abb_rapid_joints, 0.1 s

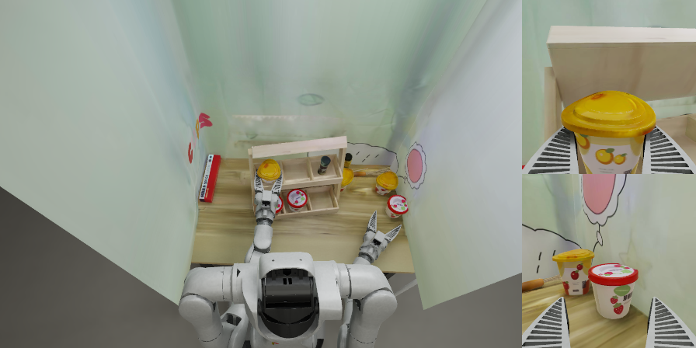R joints -103 5 17 -91 9 24 -17, 397 -519 73, 78 -60 -16, -61 -79 -1, 111. L joints 98 -5 25 -118 17 6 13, 551 29 271, 99 -11 -4, -11 -99 -5, 94. Camera -186 43 1434, 53 2 -85, -1 -100 -3
T_ROB_R: MoveAbsJ [-102.9,4.8,16.7,-90.6,9.4,23.6,-16.8], vmax, fine, tool0;
T_ROB_R: g_MoveTo 110.8;
T_ROB_L: MoveAbsJ [97.7,-4.5,24.6,-117.8,17.1,6.1,12.6], vmax, fine, tool0;
T_ROB_L: g_MoveTo 93.9;

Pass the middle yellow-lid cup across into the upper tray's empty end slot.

T_ROB_R: MoveAbsJ [-102.0,5.3,16.7,-89.9,8.9,23.7,-18.1], vmax, fine, tool0;
T_ROB_R: g_MoveTo 112.3;
T_ROB_L: MoveAbsJ [97.0,-4.0,25.9,-119.9,15.9,10.9,14.2], vmax, fine, tool0;
T_ROB_L: g_MoveTo 88.5;
